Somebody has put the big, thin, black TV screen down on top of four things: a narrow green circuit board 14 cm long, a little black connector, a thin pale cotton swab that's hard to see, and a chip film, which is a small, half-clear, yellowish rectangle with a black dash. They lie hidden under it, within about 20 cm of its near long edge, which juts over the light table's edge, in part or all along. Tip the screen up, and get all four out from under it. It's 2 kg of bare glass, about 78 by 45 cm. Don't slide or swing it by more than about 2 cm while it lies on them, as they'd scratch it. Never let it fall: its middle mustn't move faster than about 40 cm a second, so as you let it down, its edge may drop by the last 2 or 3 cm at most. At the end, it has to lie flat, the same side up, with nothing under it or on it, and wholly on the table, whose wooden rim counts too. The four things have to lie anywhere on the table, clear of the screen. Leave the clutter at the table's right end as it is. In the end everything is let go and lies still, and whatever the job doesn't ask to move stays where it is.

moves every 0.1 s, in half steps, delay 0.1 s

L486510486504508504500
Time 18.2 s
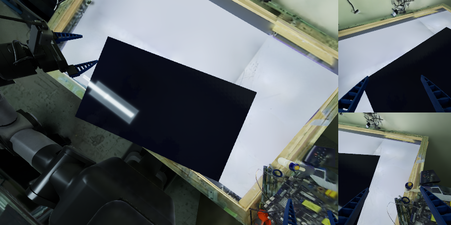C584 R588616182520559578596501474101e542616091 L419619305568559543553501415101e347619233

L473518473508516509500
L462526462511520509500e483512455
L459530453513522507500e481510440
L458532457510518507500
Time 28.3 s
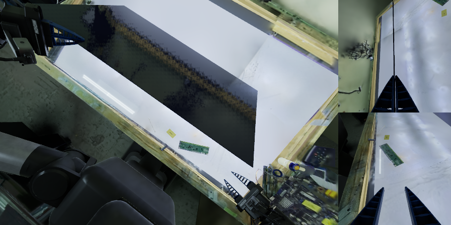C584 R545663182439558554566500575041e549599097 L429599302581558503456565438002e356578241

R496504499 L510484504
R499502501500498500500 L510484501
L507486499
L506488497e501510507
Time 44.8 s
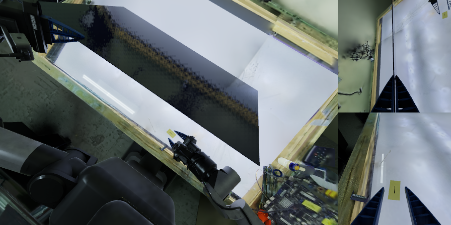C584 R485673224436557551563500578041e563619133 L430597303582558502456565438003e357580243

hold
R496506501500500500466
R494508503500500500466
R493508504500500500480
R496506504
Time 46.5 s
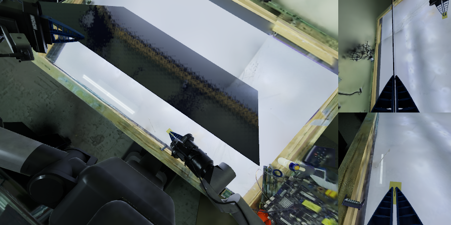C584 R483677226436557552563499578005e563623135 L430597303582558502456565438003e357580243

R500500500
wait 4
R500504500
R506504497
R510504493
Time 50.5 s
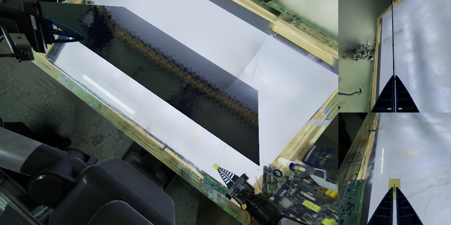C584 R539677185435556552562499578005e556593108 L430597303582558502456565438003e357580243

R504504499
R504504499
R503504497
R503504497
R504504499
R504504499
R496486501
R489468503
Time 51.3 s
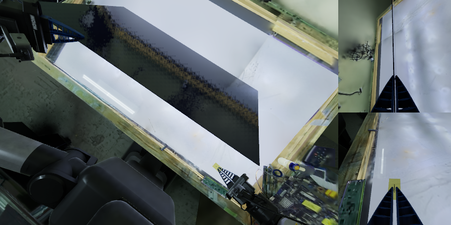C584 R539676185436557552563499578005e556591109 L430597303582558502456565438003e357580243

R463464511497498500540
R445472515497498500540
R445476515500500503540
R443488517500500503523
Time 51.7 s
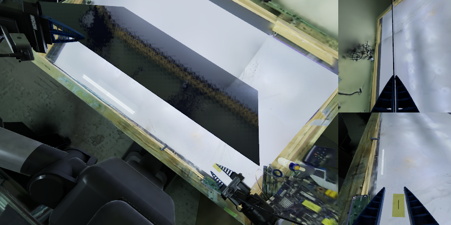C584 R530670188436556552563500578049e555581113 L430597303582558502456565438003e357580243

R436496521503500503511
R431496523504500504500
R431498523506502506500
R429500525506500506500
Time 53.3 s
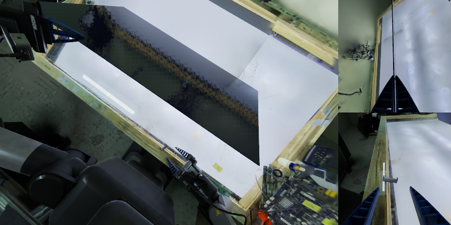C584 R483672204432544558565500576060e558609110 L430597303582558502456565438003e357580243

R482498507503500503500
R483496506
R487498504
R487498504
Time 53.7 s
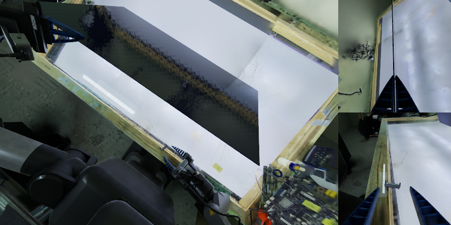C584 R480672205431543559565500576060e559612112 L430597303582558502456565438003e357580243

R489500506
R487498504
R490498504501500501500
R493498501
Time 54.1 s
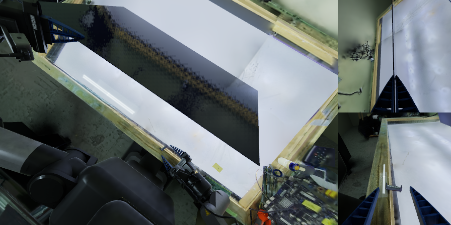C584 R478672206431543559565500576060e559613114 L430597303582558502456565438003e357580243

R496498501
hold
hold
hold
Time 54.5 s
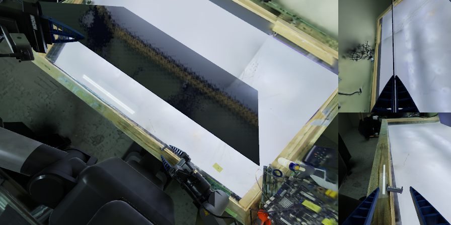C584 R478672206431543559565500576060e560614115 L430597303582558502456565438003e357580243

hold
R490510507
R482522513
R483524511
R490522507
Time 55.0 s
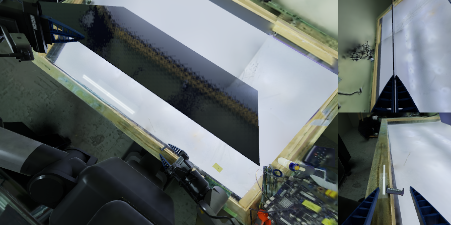C584 R475675208431542559565500576060e560617118 L430597303582558502456565438003e357580243

R497518503
R499516499
R501510499500500500460
R500504500500500500460
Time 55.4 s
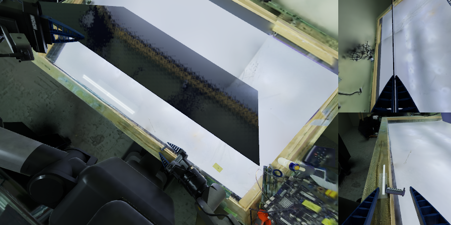C584 R475678208431542559565500576040e560620119 L430597303582558502456565438003e357580243

R503504500499500501474
R503504500500500500488
R503504500499500499488
R503502500499500499488
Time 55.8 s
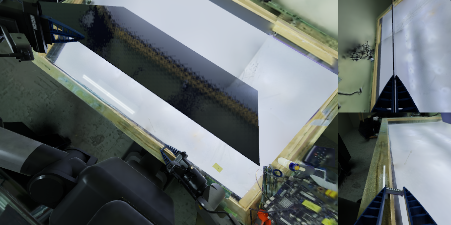C584 R475678208431542559565500576033e560619119 L430597303582558502456565438003e357580243

R501494499
R501484499
R503464500
R501452501
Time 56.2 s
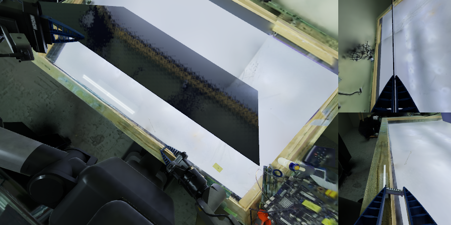C584 R475675208431542559565501576033e560618119 L430597303582558502456565438003e357580243

R501468501
R501488501
hold
hold
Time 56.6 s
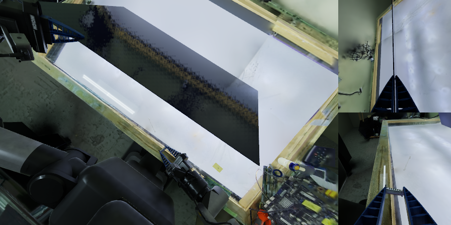C584 R475671208431542559565500576033e561614118 L430597303582558502456565438003e357580243

hold
R518498499
R534498497499502499490
R559502495497506497490
R572502491497506497490
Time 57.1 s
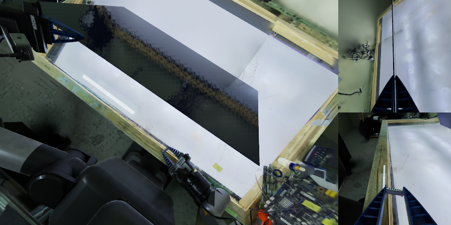C584 R483670207432543559565499576033e559610113 L430597303582558502456565438003e357580243

R572506491494506497490
R574506492494506497490
R575504491496504496490
R576504489496504496490
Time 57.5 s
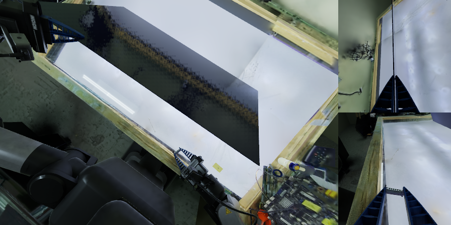C584 R495670205434546560567500574033e557605108 L430597303582558502456565438003e357580243

R575504491494506497490
R575504491494506497490
R575504491496504496490e493484490
R576504489497504497490e493490490
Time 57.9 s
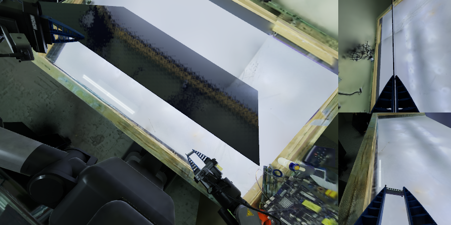C584 R510671203436549560569500573033e556600106 L430597303582558502456565438003e357580243

R575502491497506497490
R575502491496506496490
R575502491496504496490
R575502491497504497490e500508497
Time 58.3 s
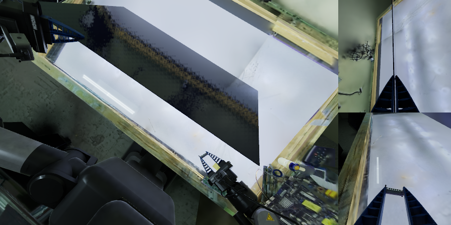C584 R525671201439552560571501571033e555598105 L430597303582558502456565438003e357580243

R575500494499504496490e500514497
R574506495
R574512495497502497490
R565516495
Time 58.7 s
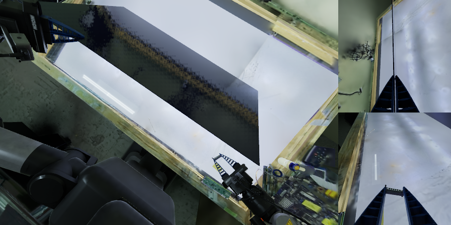C584 R540672199441554560572501570033e555602105 L430597303582558502456565438003e357580243

R552516499
R540520500
R521518502
R507516501
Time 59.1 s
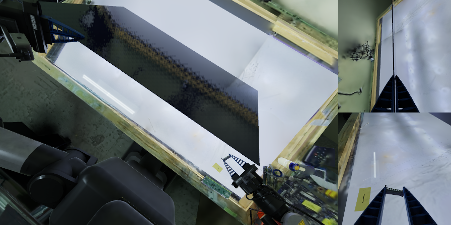C584 R548676199442554560572500569033e556608106 L430597303582558502456565438003e357580243

R500510500500502500522
R497506500500502500522
R497502500500500500515
hold
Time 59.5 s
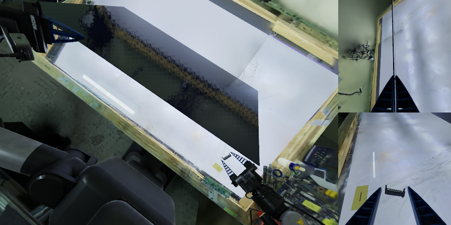C584 R548677199442554561573500569053e556609107 L430597303582558502456565438003e357580243

hold
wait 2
R500490500
R500478500
R500462500
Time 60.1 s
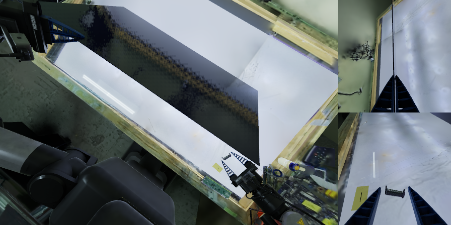C584 R548675199442554561572500569053e556607106 L430597303582558502456565438003e357580243

R499452499
R501470499e497480494
R501492499e497502494
hold
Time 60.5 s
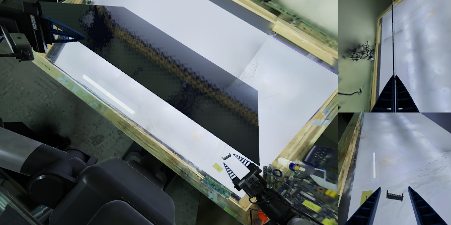C584 R548669199442555561572500569053e556603106 L430597303582558502456565438003e357580243

hold
hold
hold
R486486506500500500484
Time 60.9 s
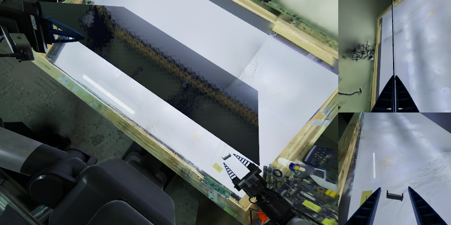C584 R548669199442554561572500569053e556602106 L430597303582558502456565438003e357580243

R472472511500500500484
R445456521500500500490
R425448526
R421460522
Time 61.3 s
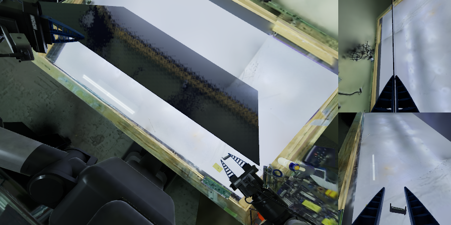C584 R538660204443554562573499568038e555596105 L430597303582558502456565438003e357580243

R429474519
R435476522
R435482525499498499500
R433488526
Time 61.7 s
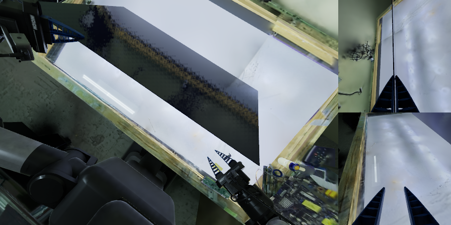C584 R523656209443555561573500568037e554591106 L430597303582558502456565438003e357580243

R432490522
R432496522
R431502523
R431508521
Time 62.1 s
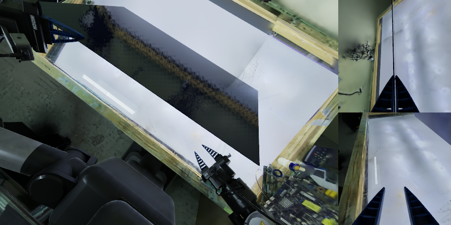C584 R511654214443554561573499569037e556585113 L430597303582558502456565438003e357580243

R432516519
R431520521
R429522519496500499500
R429524519
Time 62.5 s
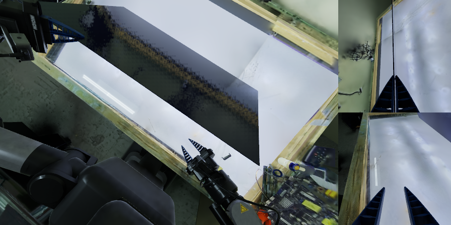C584 R498657219444556561573499568037e559579127 L430597303582558502456565438003e357580243

R429524519
R431526518
R429528519
R429530519
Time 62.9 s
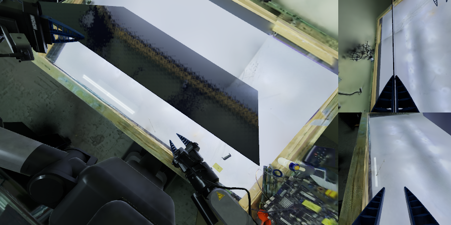C584 R484663225444556561573499568037e562585145 L430597303582558502456565438003e357580243

R429528519e498534598
R433526518497496500500e491528596
R442526515
R456520515
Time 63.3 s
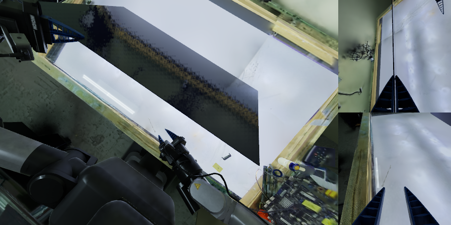C584 R473667229444557560573499569037e562591159 L430597303582558502456565438003e357580243

R463516511
R470514510
R482508504
R486506506
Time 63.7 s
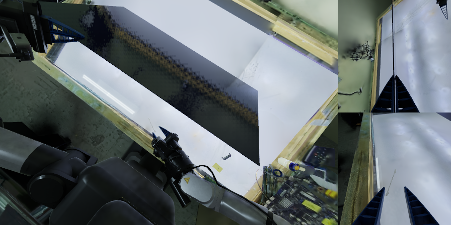C584 R467670230443557559572500569037e560596168 L430597303582558502456565438003e357580243

R487506507
R486508506
R487506504
R489506503
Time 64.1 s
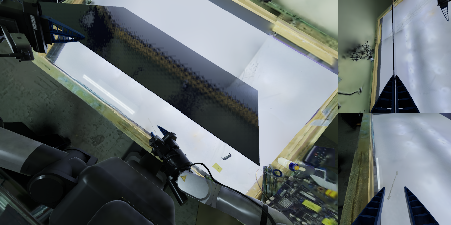C584 R465671231443557560572500569037e558598171 L430597303582558502456565438003e357580243

R490504504
R490504504
R490504504
R494504503
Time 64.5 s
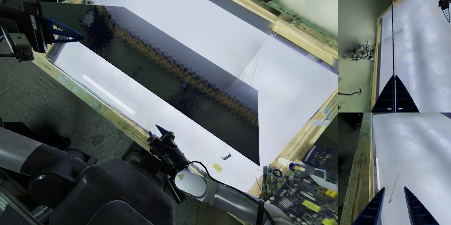C584 R463672232443557560572499569037e558599173 L430597303582558502456565438003e357580243

hold
hold
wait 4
R491512508
R484524515
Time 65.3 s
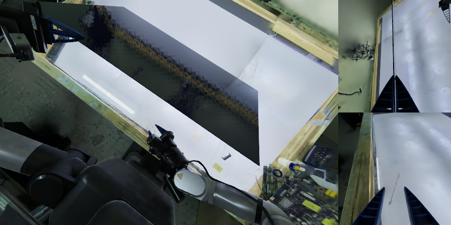C584 R462673233443557559572500569037e557600175 L430597303582558502456565438003e357580243

R486526514
R491522508
R496516504
R500514500
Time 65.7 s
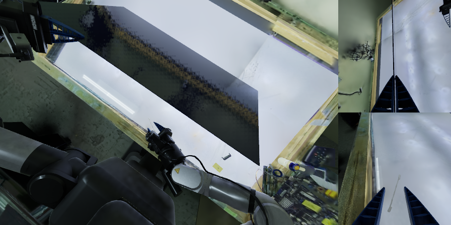C584 R460677235443557559572500569037e555604177 L430597303582558502456565438003e357580243

R501508499500500500463
R501506499499500499463
R500502500500500500477
Re501506496
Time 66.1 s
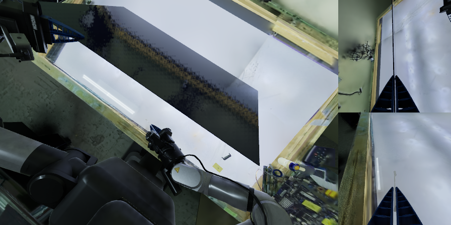C584 R460678235443557559572500569003e555605178 L430597303582558502456565438003e357580243

hold
R504502499
R503502500
R503492500
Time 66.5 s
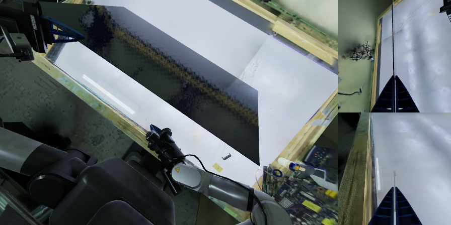C584 R460678235443557560572500569003e555605177 L430597303582558502456565438003e357580243

R501484499
R500464500
R499450501
R499462504
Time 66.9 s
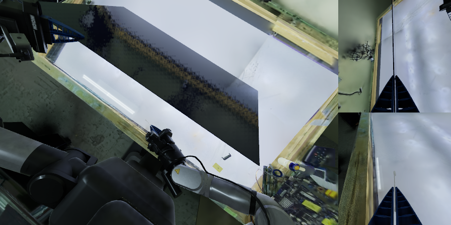C584 R461673235444558559573501569003e556602177 L430597303582558502456565438003e357580243

R497484503
R497496500
R497496500
R497496500
R499496501
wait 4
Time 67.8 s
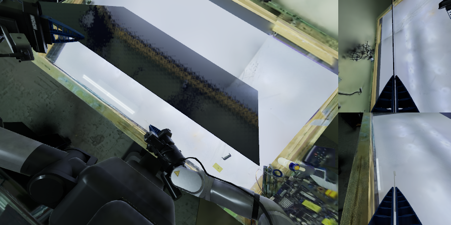C584 R460671235443557559572500569003e556598175 L430597303582558502456565438003e357580243

R528500492500502500498
R558500485500504500498
R547504488
R547504488499504499498
R557502481
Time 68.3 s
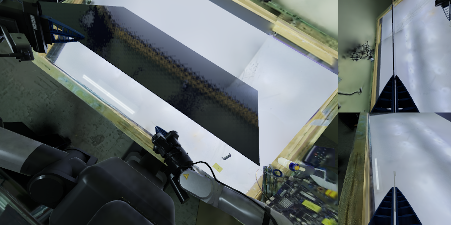C584 R471670232444557560574500568003e561596163 L430597303582558502456565438003e357580243

R574504481499506499498
R575504482500508500498
R574504481500506500498
R574506481499506499498
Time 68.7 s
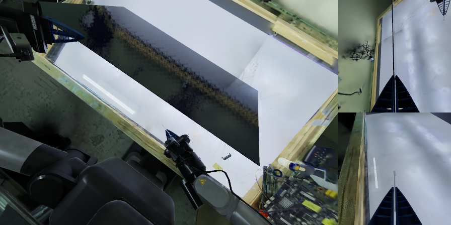C584 R483670229446557562576501565003e564593150 L430597303582558502456565438003e357580243

R575504482500506497498
R575502482
R575504482500506500498
R577504484500508500498
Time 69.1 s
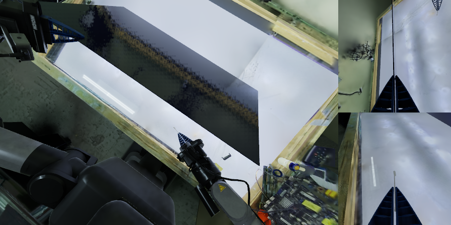C584 R498670225448557564578500563003e564590136 L430597303582558502456565438003e357580243

R577504481499506499498
R575504479500506497498
R575502482500506497498
R574504481
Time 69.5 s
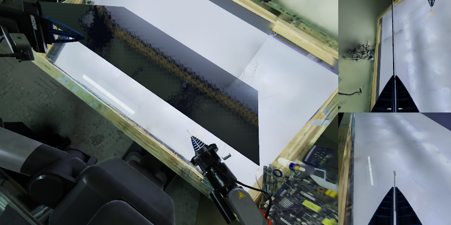C584 R512670221450557566580500560003e562589125 L430597303582558502456565438003e357580243

R575504482500506500498
R577504481501506499498e489504463
R574504481500506500498
R574504481499506499498
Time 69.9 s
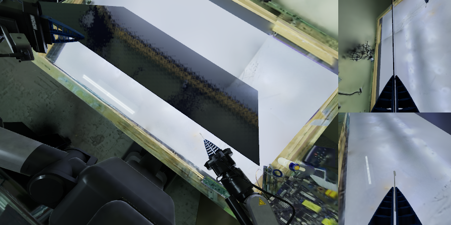C584 R527671217452557567582500558003e560589119 L430597303582558502456565438003e357580243

R574504481499506499498
R574502481500506500498
R574502481500506500498
R574506481500506500498
